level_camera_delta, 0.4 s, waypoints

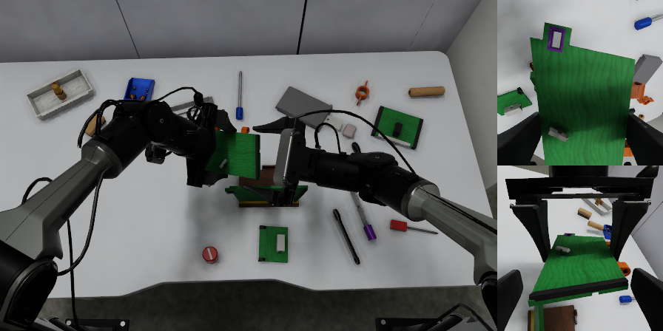R 8 655 299, -87 39 30, 18 -32 93, 99. L -51 679 323, 48 85 21, 19 -33 92, 80. Camera 853, -1 92 40, 100 1 0

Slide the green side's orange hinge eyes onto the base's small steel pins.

R491507509500501499501 L500500500500500500459
